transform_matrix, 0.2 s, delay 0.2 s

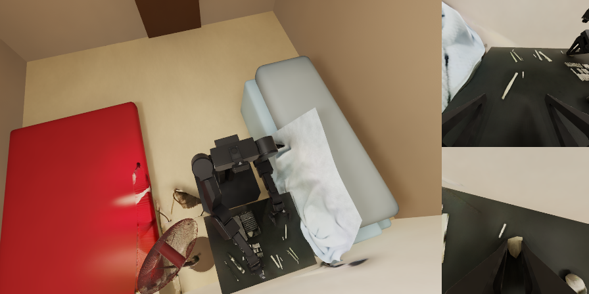R 670 -34 9, 53 16 -83, 23 -97 -4, 24. L 440 224 53, 93 -1 -37, -1 -100 -1, 99. Camera 384 -202 1591, -37 11 -92, 30 96 0
right matrix: 0.814 0.227 0.535 0.670 0.170 -0.973 0.155 -0.034 0.555 -0.036 -0.831 0.009; gripper: 0.024
left matrix: 0.369 -0.014 0.929 0.440 -0.014 -1.000 -0.009 0.224 0.929 -0.010 -0.369 0.053; gripper: 0.099

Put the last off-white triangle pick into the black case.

right matrix: 0.820 0.231 0.524 0.668 0.177 -0.972 0.153 -0.034 0.545 -0.033 -0.838 0.025; gripper: 0.021
